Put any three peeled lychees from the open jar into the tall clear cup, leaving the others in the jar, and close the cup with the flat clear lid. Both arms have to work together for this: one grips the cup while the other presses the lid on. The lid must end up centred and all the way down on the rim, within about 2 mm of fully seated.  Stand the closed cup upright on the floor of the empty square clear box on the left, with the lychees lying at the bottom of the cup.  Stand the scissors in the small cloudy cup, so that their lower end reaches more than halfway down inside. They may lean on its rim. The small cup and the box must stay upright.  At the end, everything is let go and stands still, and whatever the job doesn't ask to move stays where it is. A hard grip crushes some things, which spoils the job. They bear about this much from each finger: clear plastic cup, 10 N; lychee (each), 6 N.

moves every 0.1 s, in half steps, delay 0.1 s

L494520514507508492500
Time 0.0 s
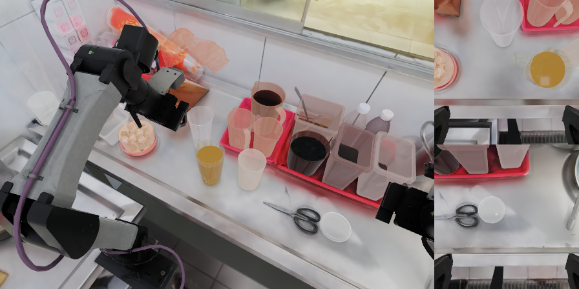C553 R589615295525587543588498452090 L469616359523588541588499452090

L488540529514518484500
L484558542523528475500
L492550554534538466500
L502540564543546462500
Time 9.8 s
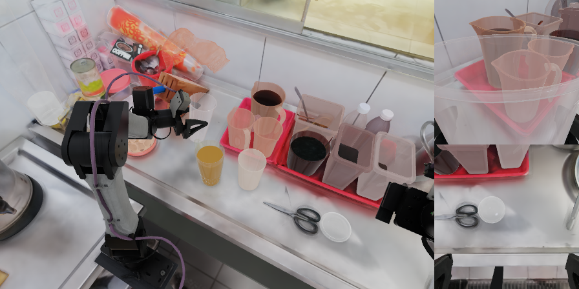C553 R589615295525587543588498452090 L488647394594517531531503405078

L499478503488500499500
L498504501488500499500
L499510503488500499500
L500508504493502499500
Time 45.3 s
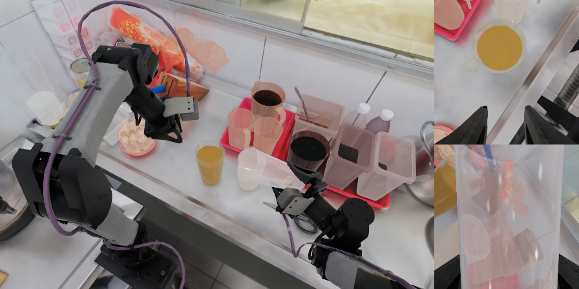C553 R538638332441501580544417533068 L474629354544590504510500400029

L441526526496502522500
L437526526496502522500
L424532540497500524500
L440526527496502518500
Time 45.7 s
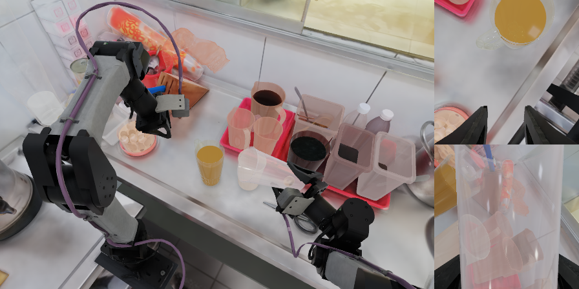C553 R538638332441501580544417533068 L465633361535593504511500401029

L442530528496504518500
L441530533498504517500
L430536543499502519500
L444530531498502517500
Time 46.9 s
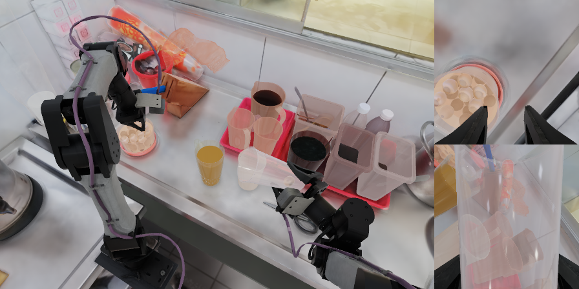C553 R538638332441501580544417533068 L441648380519598503512501401029

L445536529496502513500
L443536530496502513500
L436540538496500513500
L445536529495500512500
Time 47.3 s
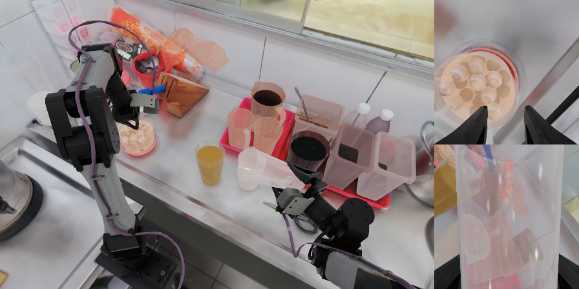C553 R538638332441501580544417533068 L434654387514599503512501401029

L458540515495500512500
L471536506496502509500
L475536504496502509500
L477542499492500506500
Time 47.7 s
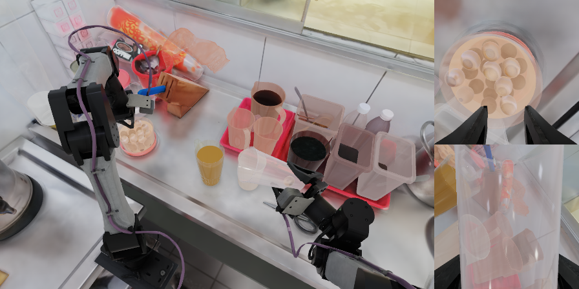C553 R538638332441501580544417533068 L428658392510599505512503401029

L477544494489500506500
L479542490489500506500
L483536489491500505500
L485534488491500505500
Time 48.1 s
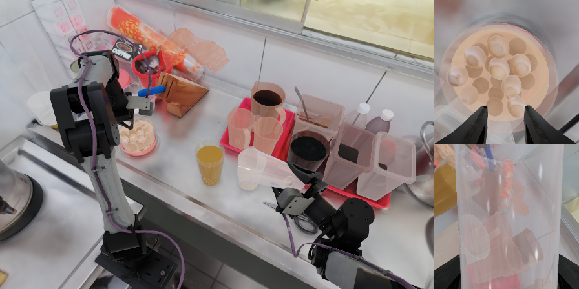C553 R538638332441501580544417533068 L426662394509599505511504401029

L485536488490498503500
L484536490490498503500
L487532489490498503500
L491526487490500503500
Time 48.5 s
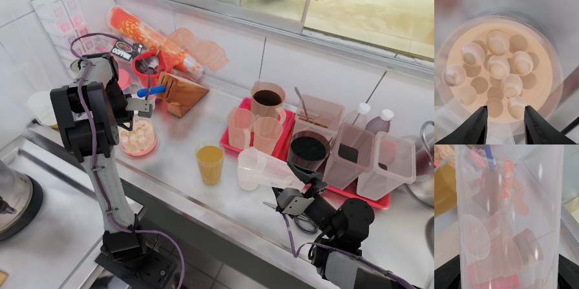C553 R538638332441501580544417533068 L425665394508600504511503401029

L493522486490500503500
L493520486490500503500
L493520486490500503500
L493520486490500503500
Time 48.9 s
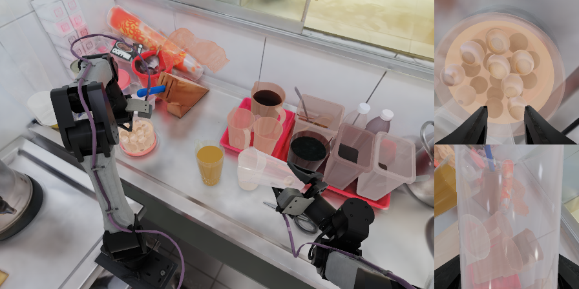C553 R538638332441501580544417533068 L425665394508600504511503401029

L494518488492500502500
L497512490
L497504490
L499498494
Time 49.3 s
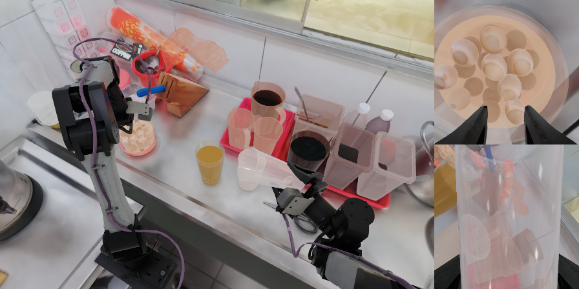C553 R538638332441501580544417533068 L424668393507600501511500401029

L499498494
L500496496
L502496495
L500496496
L501496497
hold
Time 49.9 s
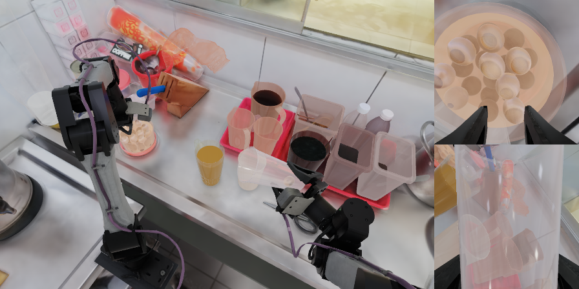C553 R538638332441501580544417533068 L424668393507600500511500401029

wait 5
L501496502
hold
hold
hold
L499510503
L499524503
L499532503
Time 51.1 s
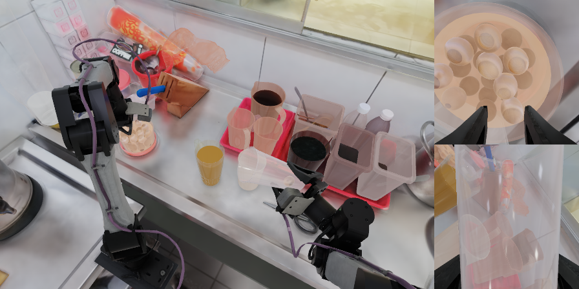C553 R538638332441501580544417533068 L424668392507600500511499401029

L499536503
L498536505
L497536508
L499536507
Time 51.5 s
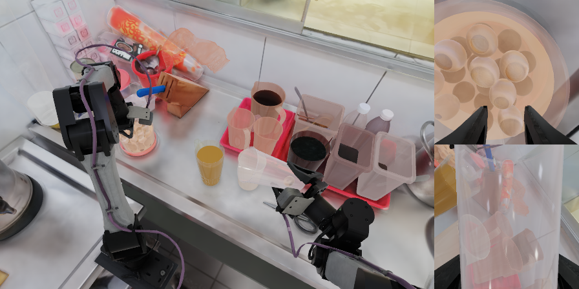C553 R538638332441501580544417533068 L424673392507600500511499401029

L499534507
L498532505
L498532505
L499534503
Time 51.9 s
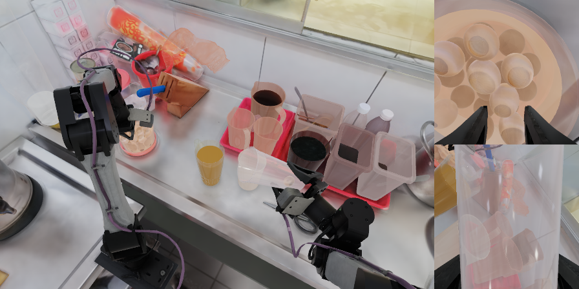C553 R538638332441501580544417533068 L424675392507600501511500401029

L498538501
L500534500
L499528503
L499524503
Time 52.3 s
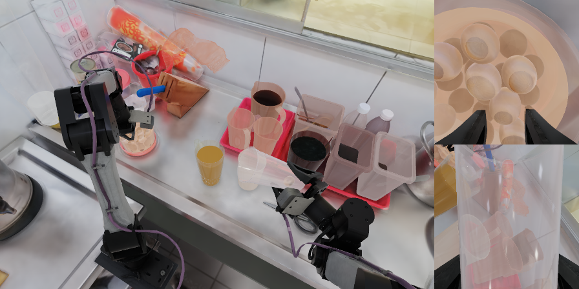C553 R538638332441501580544417533068 L424676392507600501511501401029

L500522500
L500522500
L499522498
L501520497
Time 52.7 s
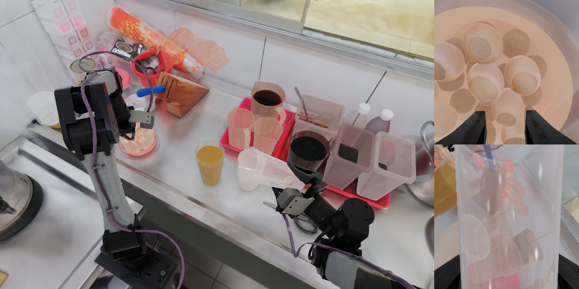C553 R538638332441501580544417533068 L424678393507600501511501401029

L501514497
L500504500
hold
hold
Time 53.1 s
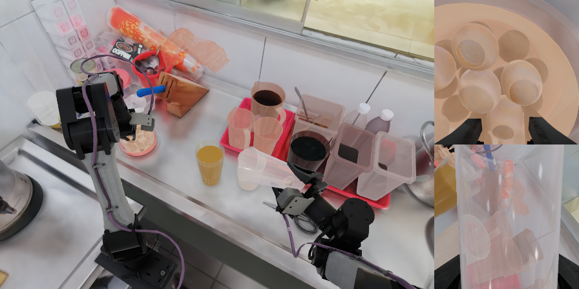C553 R538638332441501580544417533068 L424680392507600500511499401029

hold
L500498500500500500491
L500498500500500500491
L500498500500500500495
hold
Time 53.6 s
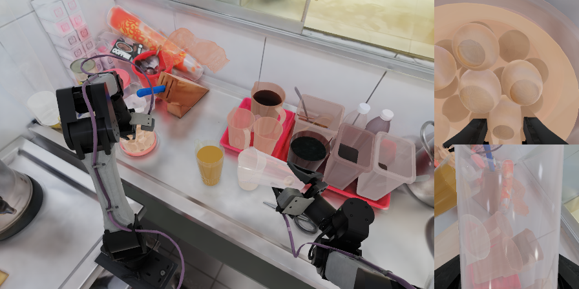C553 R538638332441501580544417533068 L424680392507600500511499401022

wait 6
L500480500
L500462500
L497442499
L495426496
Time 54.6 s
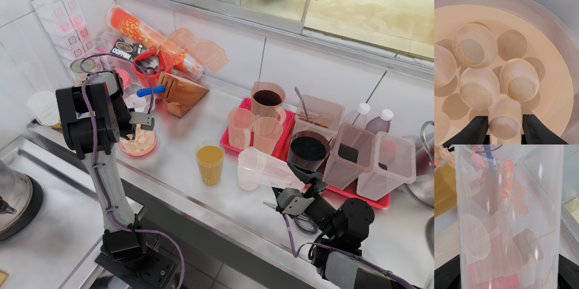C553 R538638332441501580544417533068 L424678392507600499511499401022

L494418488
L494412480
L496424484
L499442489
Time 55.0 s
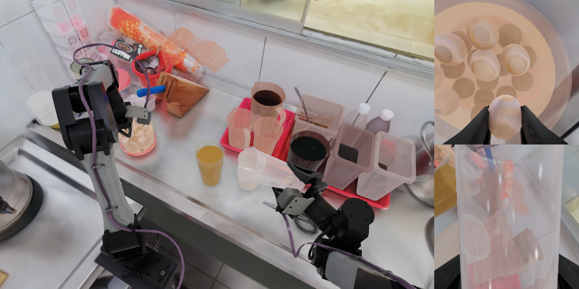C553 R538638332441501580544417533068 L422669391507600498512498401022

L503462492
L502472495
L501472497505500502500
L500472500505500502500
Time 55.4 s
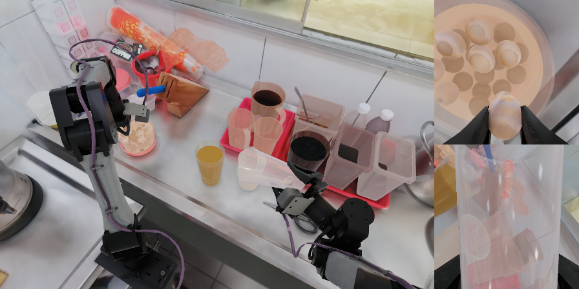C553 R538638332441501580544417533068 L422667390508600498511497401022

L500474500507500501500
L501480502
L499490503
hold
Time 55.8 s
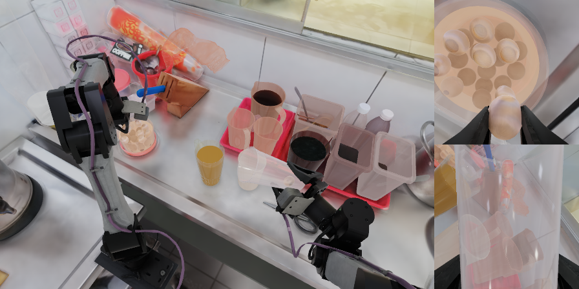C553 R538638332441501580544417533068 L422664390507600500511500401022

L501506502
L501506502
L501506502
L501506502
L501506502
L501506502
L501504502
L500504500
L500504500
L500504500
L500506500
L500504500
L499504498
L501504497
L501504497
L507494478498500496500
L515484460498500492500
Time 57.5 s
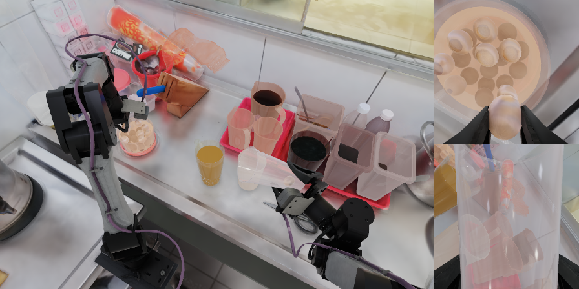C553 R538638332441501580544417533068 L423664390507600501512500401022

L535468446500502487500
L551442446507502483500
L556434455510502484500
L566436459506502481500
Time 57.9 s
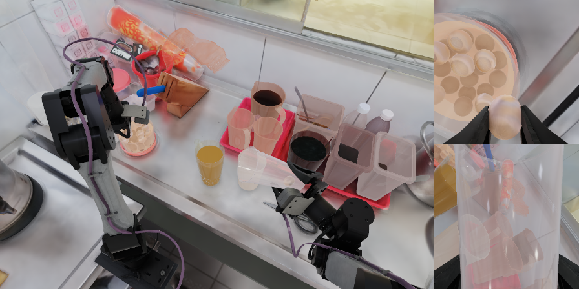C553 R538638332441501580544417533068 L426662383513599500512498401022

L576444460503502480500
L589448458500504478500
L574456464500502482500
L571452463500500482500
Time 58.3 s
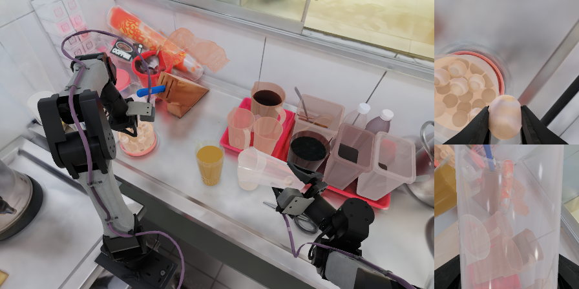C553 R538638332441501580544417533068 L436655379522598502509500400022

L574452459499498480500
L584448454498498479500
L570452461500498482500
L570452461500498482500
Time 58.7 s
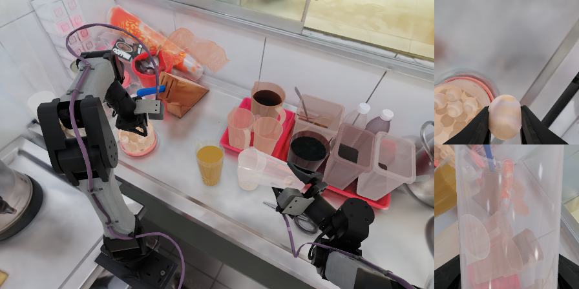C553 R538638332441501580544417533068 L447648374531595503507500400022

L573452458499496480500
L583450452498498479500
L569456460497498481500
L566454459499498480500
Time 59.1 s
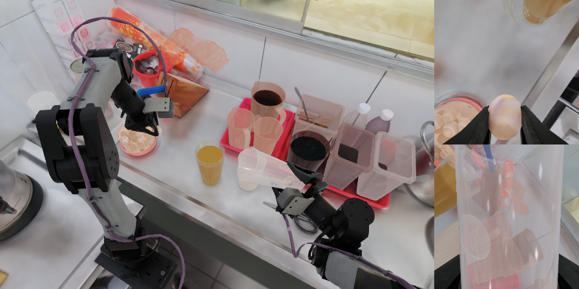C553 R538638332441501580544417533068 L456643370537593503507500400022

L569456455499496480500
L579452448498498479500
L567456456500498482500
L565456455499498480500
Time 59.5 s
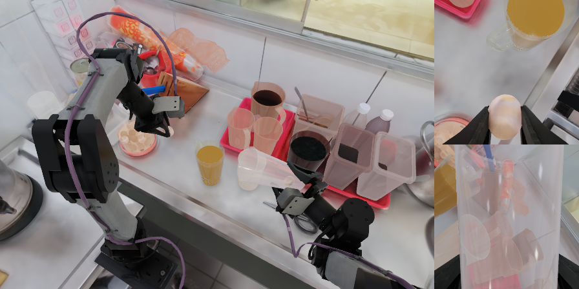C553 R538638332441501580544417533068 L466638365545590503506500400022

L565460452497496481500
L575456445498498479500
L564460453500498482500
L562460454501496479500
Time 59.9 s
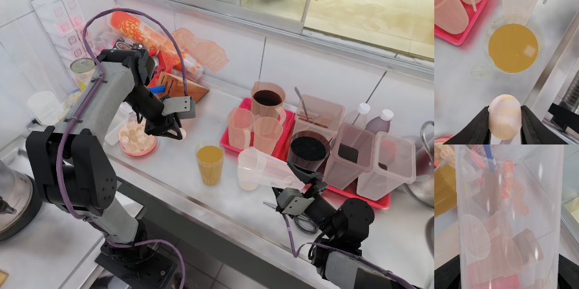C553 R538638332441501580544417533068 L475633358551586502504499400022

L564462453501496479500
L573460446500496478500
L560462460501496481500
L558462459503496480500
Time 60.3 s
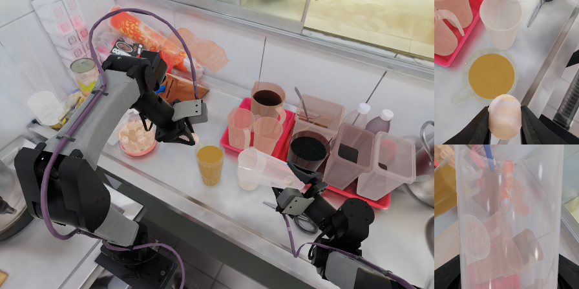C553 R538638332441501580544417533068 L485629350557582500504498400022

L560464455503496480500
L569464446502496478500
L557464457503496480500
L554464461503494480500
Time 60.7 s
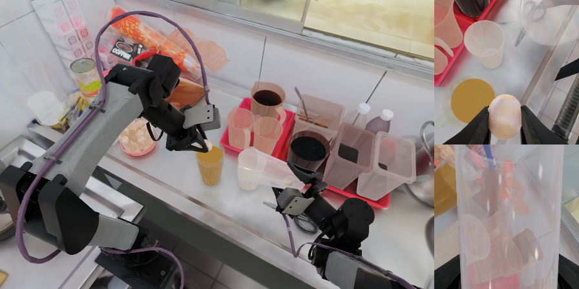C553 R538638332441501580544417533068 L495625341564577500502498400022

L558466459502494478500
L567466447502496478500
L552466462503496480500
L554478479505492484500
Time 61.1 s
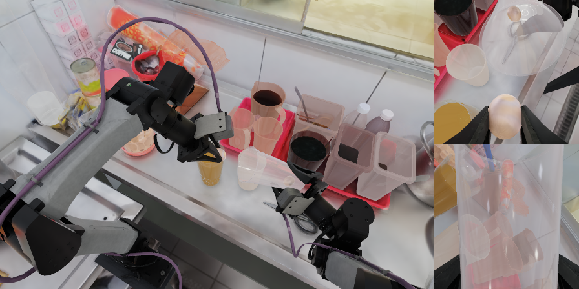C553 R538638332441501580544417533068 L502622333568573498500497400022

L561498491506490486500
L551502498506492490500
L546502510509490491500
L543500523511488490500
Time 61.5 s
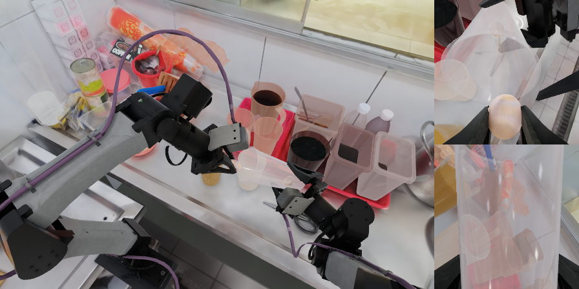C553 R538638332441501580544417533068 L509624328571570497501495400022

L545510522510490493500
L543512518510494493500
L540508520510494493500
L531500520510494493500
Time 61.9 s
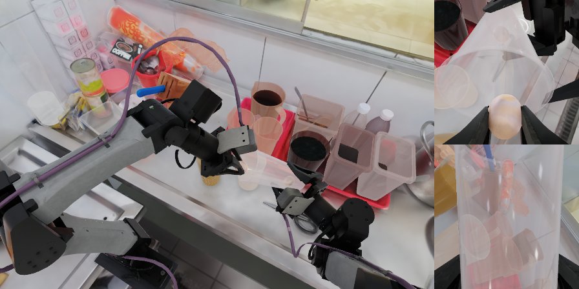C553 R538638332441501580544417533068 L514628328571570498502495400022

L527496517510494493500
L526496516510494493500
L525500514508496494500
L525500514508496494500
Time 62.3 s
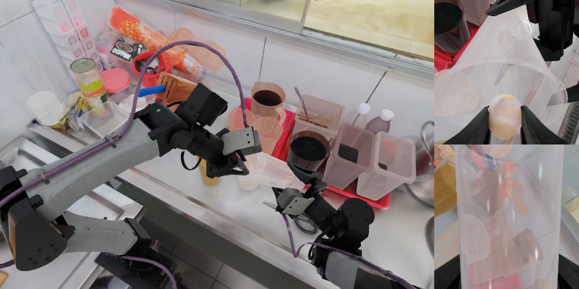C553 R538638332441501580544417533068 L516629329571570500503496400022

L525500514508496494500
L524498512508496494500
L522494511508496494500
L517492511508496494500
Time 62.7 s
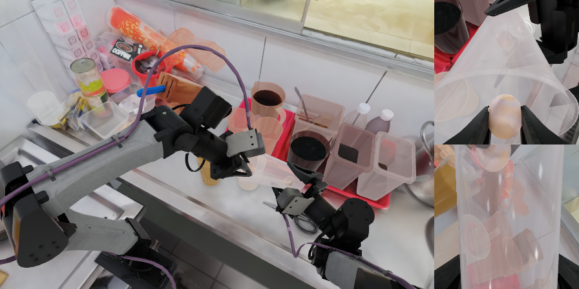C553 R538638332441501580544417533068 L519631329571570500503496400022

L513490511508496494500
L512490510508498494500
L512490510508498494500
L512490510508498494500
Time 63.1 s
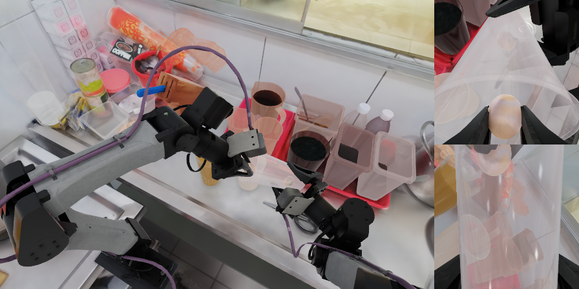C553 R538638332441501580544417533068 L519631330572570500504497400022

L509490509506498495500
L505492506
L504494503
L500496500
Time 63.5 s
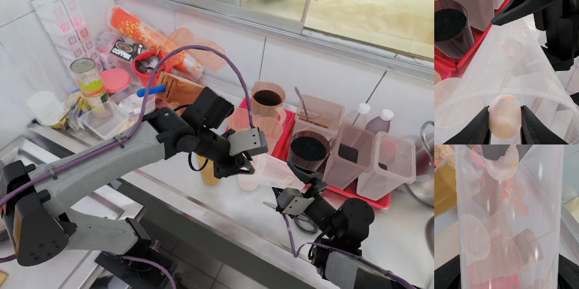C553 R538638332441501580544417533068 L520630331573568503504499400022

hold
hold
hold
hold
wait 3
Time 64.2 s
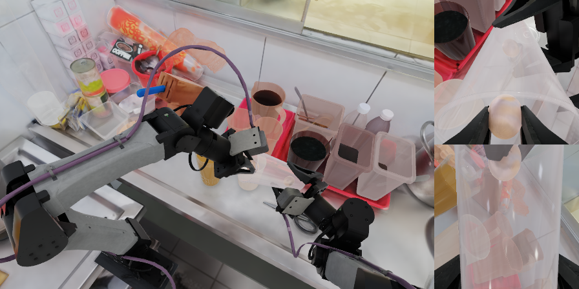C553 R538638332441501580544417533068 L520630331574568503504500400022

hold
hold
hold
L499502498498500501507
L499502498498500501507
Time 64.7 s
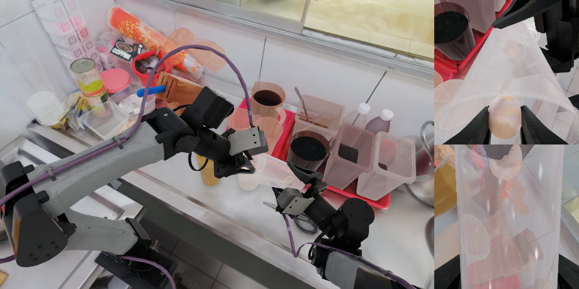C553 R538638332441501580544417533068 L520630331574568503504500400024

L499502498498500501505
hold
hold
hold
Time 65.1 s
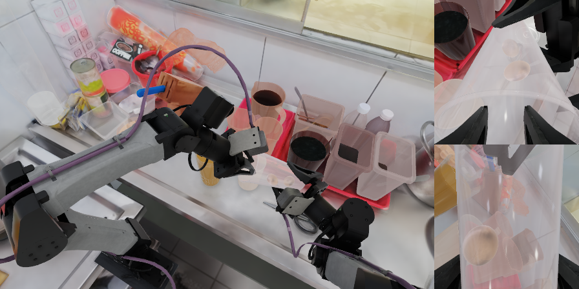C553 R538638332441501580544417533068 L520630331573568503504500400028

L475486499
L449470497
L428456499500498500500
L419446499500498500500
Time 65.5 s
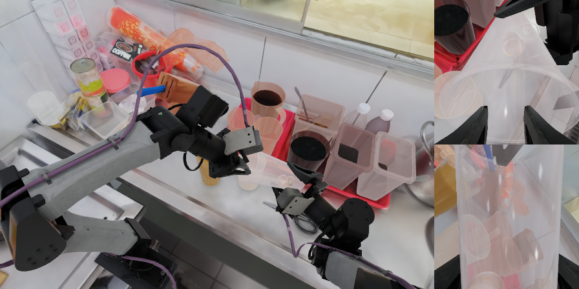C553 R538638332441501580544417533068 L516629331572569504507498400028

L420444499497500499500
L441460495
L444476504488496504500
L441484517483486507500
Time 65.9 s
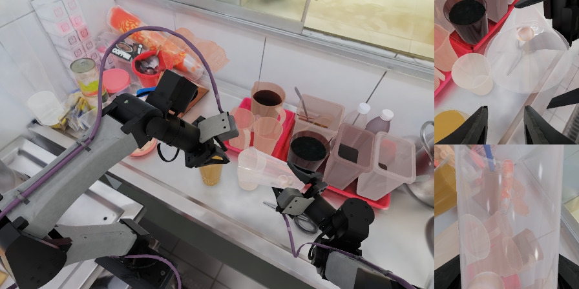C553 R538638332441501580544417533068 L503622334572569507513497401028

L448486522483484507500
L449492531480478508500
L449500536475474508500
L439504547472468510500
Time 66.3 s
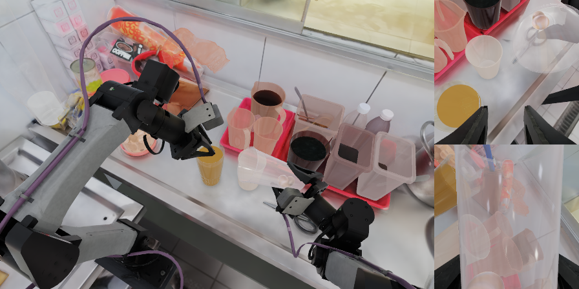C553 R538638332441501580544417533068 L494621339568573511526490404028

L435506549472466510500
L455504530479478507500
L454508528480478508500
L447512532480474508500
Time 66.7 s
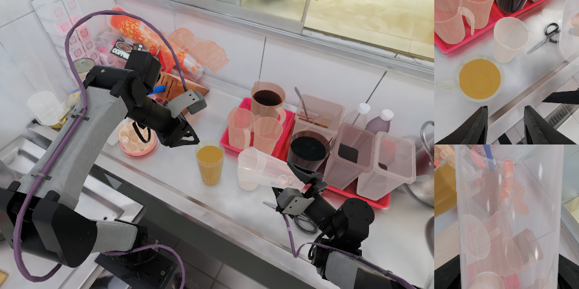C553 R538638332441501580544417533068 L484623347562577513545478413028

L450510533482476509500
L442518537480474510500
L440520536479472511500
L440520536480472510500
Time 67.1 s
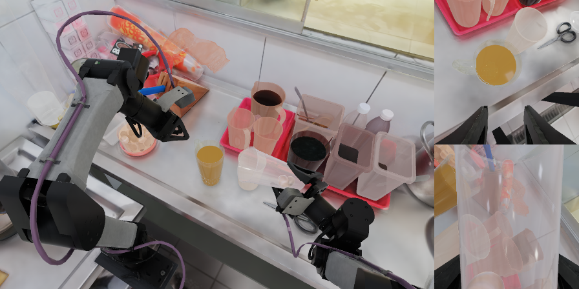C553 R538638332441501580544417533068 L475625353557581514558473423028

L438526537480472510500
L434530534480474510500
L431532536480472510500
L429538537480474510500
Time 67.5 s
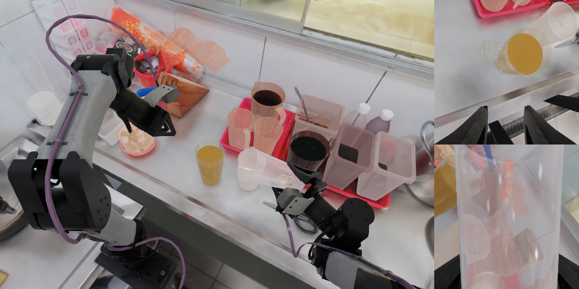C553 R538638332441501580544417533068 L467629359552584515569469434028

L430540534480474510500
L425544534480474510500
L442532528487480509500
L441534529487482509500
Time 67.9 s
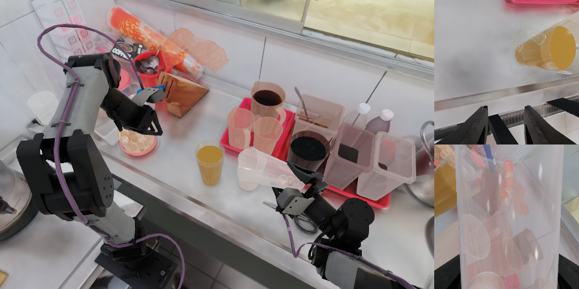C553 R538638332441501580544417533068 L456636363547587513579466449028

L439536530488482511500
L426546536485478510500
L439538530488482508500
L437538531488480508500
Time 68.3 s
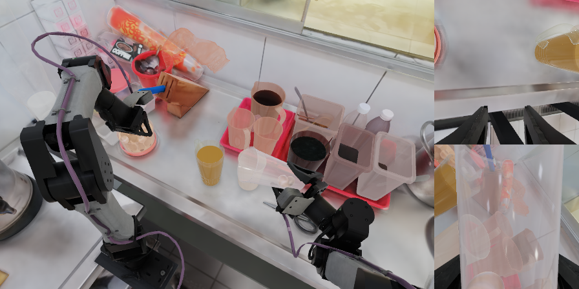C553 R538638332441501580544417533068 L445644368542590511585465461028

L435538531488480508500
L426546536485476510500
L439540530487482509500
L438540528487480509500
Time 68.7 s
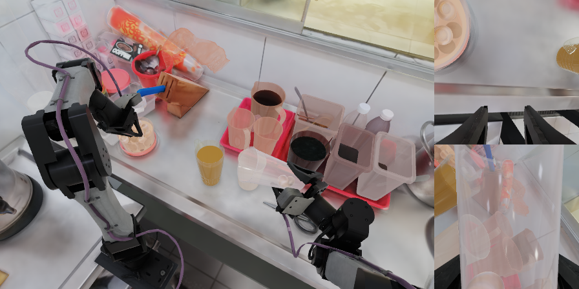C553 R538638332441501580544417533068 L437649372538592511589466471028

L433540528487480509500
L423548533483476511500
L435542527484480508500
L456546536484480508500
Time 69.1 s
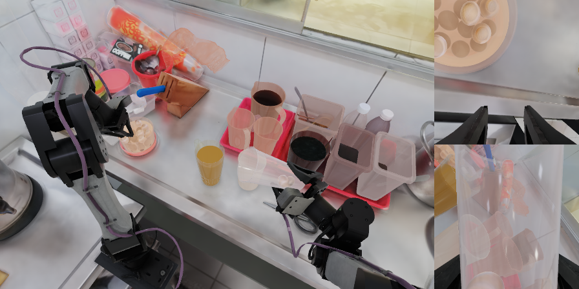C553 R538638332441501580544417533068 L428656376534594509593468483028

L473544543486480507500
L480546549486480507500
L485538537488484506500
L500528530489488506500
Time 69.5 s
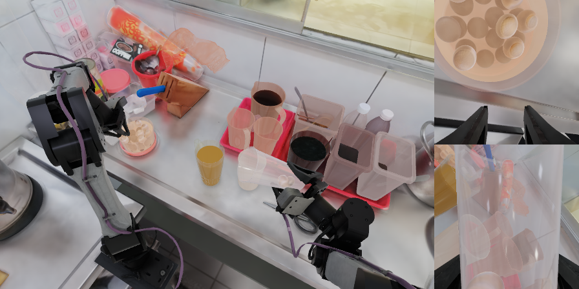C553 R538638332441501580544417533068 L423662382531595507595470494028

L509520527491490505500
L514518527493492504500
L512520523493494504500
L507520519492494502500
